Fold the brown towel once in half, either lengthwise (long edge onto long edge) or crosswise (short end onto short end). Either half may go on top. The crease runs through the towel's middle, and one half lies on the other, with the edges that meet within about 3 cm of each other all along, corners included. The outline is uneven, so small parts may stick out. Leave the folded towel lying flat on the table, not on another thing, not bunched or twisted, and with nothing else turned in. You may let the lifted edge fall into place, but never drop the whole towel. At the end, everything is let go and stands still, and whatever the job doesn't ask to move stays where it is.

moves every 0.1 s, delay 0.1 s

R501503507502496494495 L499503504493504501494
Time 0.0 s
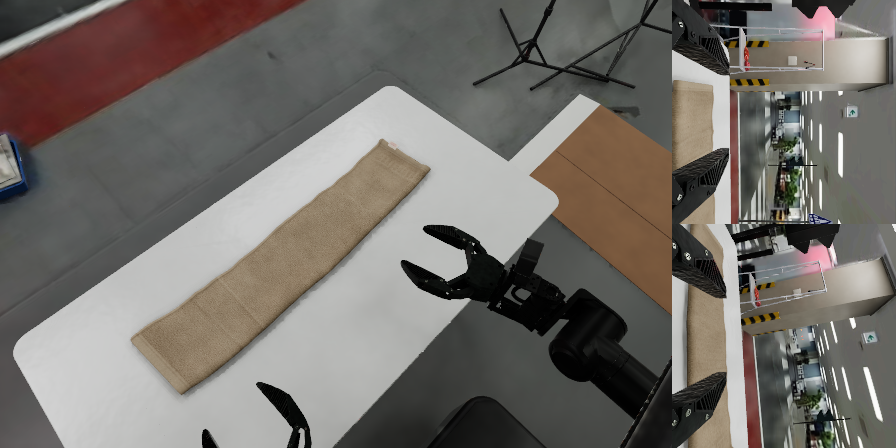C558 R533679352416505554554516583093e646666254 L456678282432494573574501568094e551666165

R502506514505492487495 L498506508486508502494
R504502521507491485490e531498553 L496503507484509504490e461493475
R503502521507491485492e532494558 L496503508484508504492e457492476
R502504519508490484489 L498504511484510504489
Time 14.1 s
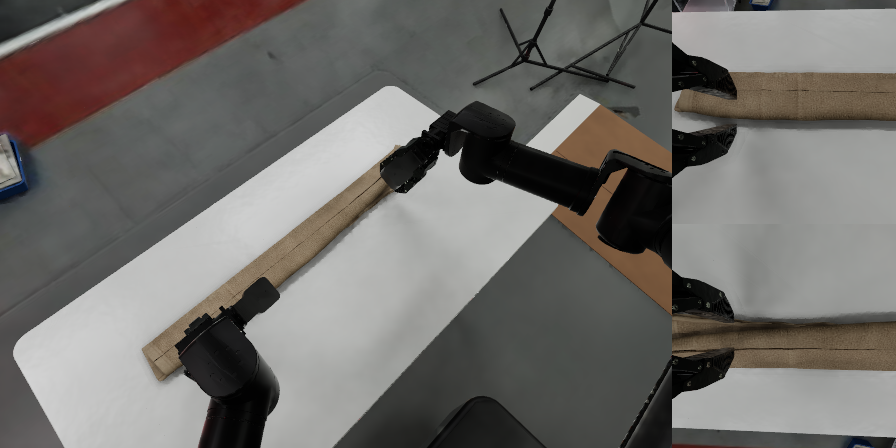C558 R535712412472592529436460566042e621637339 L437713312472592526566539436042e472637214

R507467483501499502519 L518467492502502501519
R513459478503498503533 L524458489504503502532
R517457473503498504525 L529456484504502503525
R518461472503497504533 L530459484504502503533
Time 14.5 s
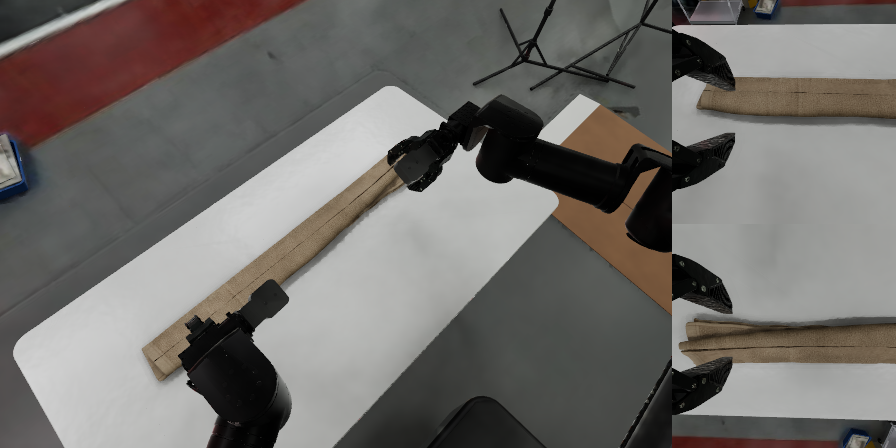C558 R541698406469590532438456565070e632635339 L443700306468590529565543437070e469634208

R516465474503497503524 L528463486504503502523
R508481482502498502515 L518479494503503501515
R500495490500498501507 L510493501501502500507
R497502494 L506500503
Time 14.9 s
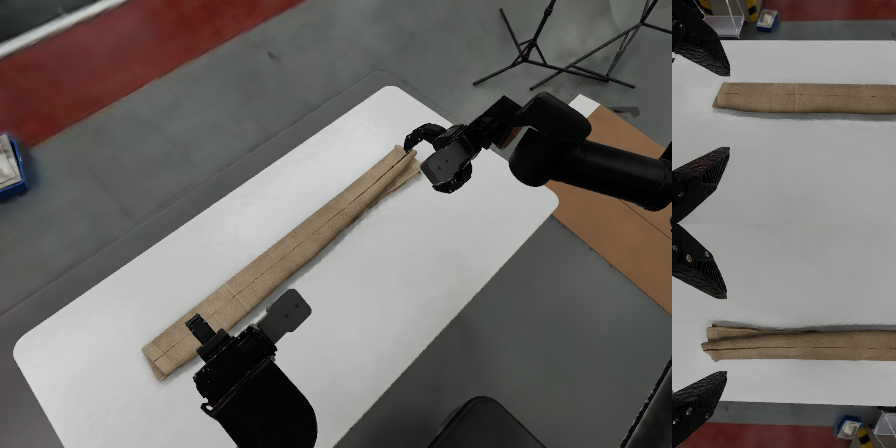C558 R546690401467588534438452562094e643632338 L449690301466588533563547438094e467631203

R496500496 L506500504
R496499496 L505499503
R495499495 L505499503
R495498496 L504499503
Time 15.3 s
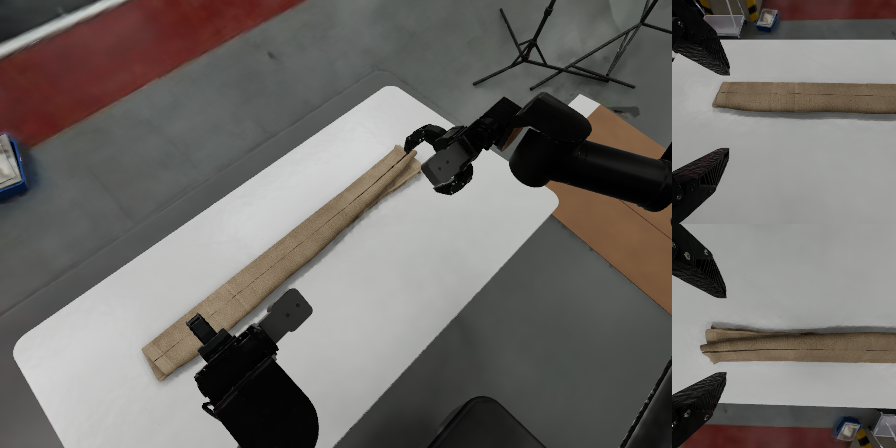C558 R545690400466588534438452562094e643633338 L449690302467588533563547438094e467631203

R497499497 L503500502
R498499499 L502501500
hold
hold
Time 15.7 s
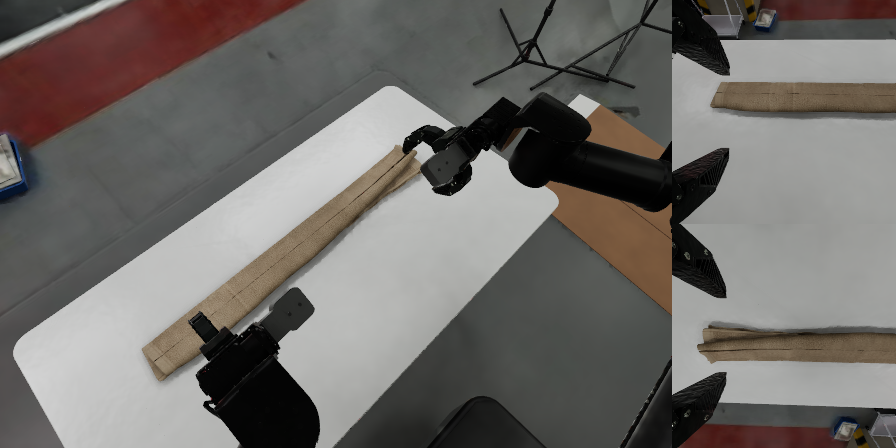C558 R545689400466588533438452562094e643633338 L450690302467588533563547438094e467631203

hold
hold
hold
hold
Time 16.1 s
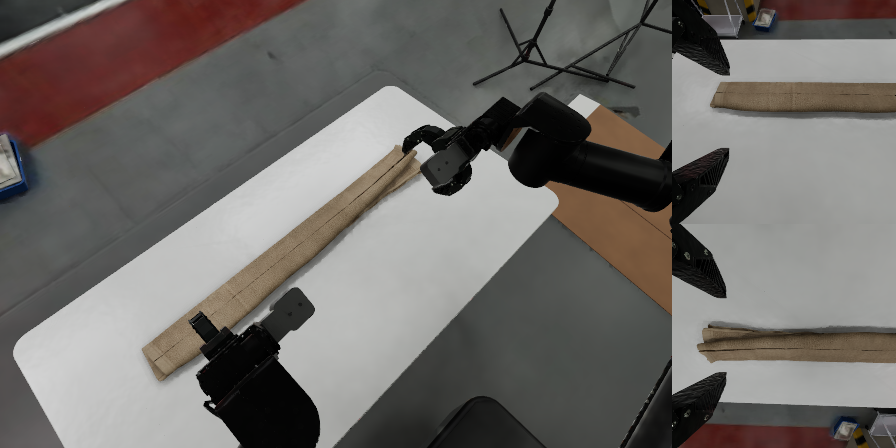C558 R545689400466588533438452562094e643633338 L450690302467588533563547438094e467631203

hold
hold
hold
hold
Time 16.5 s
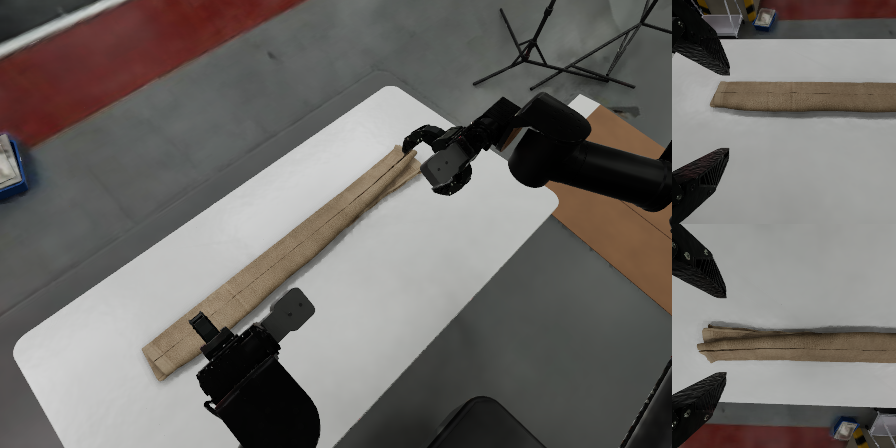C558 R545689400466588533438452562094e643633338 L450690302467588533563547438094e467631203

hold
hold
hold
hold
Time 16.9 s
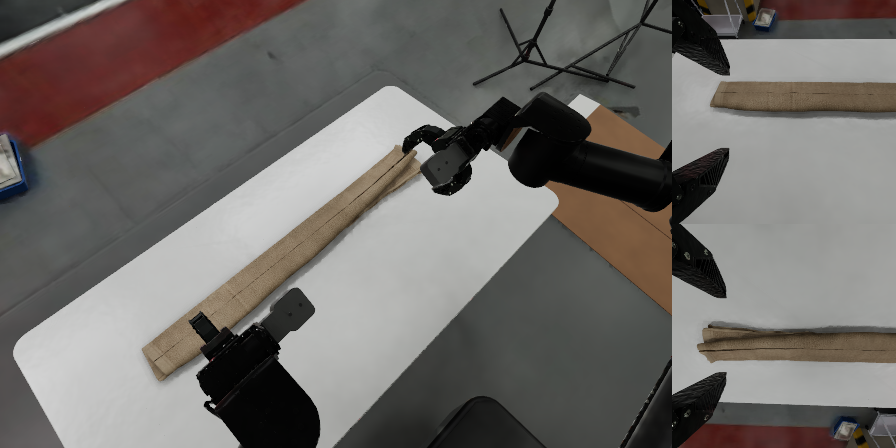C558 R545689400466588533438452562094e643633338 L450690302467588533563547438094e467631203

done
